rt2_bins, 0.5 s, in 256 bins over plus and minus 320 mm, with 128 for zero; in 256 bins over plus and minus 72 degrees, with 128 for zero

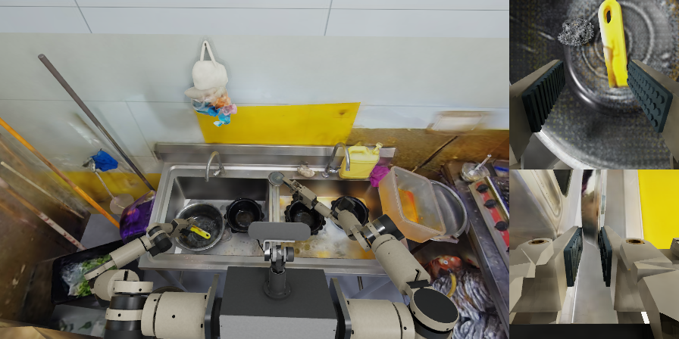R 657 -71 44, 70 71 -10, 7 7 99, 14. L 468 404 -136, 38 -32 -87, -67 56 -50, 50. Camera -103 46 1269, 56 3 -83, 4 -100 -1

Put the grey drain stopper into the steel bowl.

0 112 146 143 130 124 138 255 128 128 128 128 128 128 85
